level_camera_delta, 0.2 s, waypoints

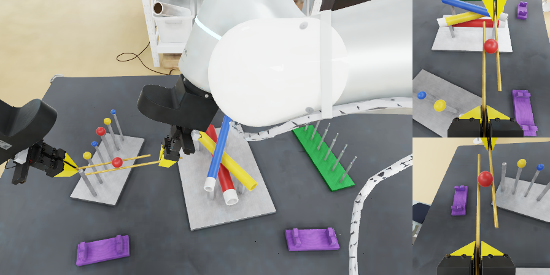R -80 441 328, -43 87 -23, -21 15 97, 3. L -260 440 307, 46 88 10, 22 -1 -97, 4. Camera 592, -1 75 66, 100 1 0

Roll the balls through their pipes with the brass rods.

R526502498499501500497 L526500494501501501496
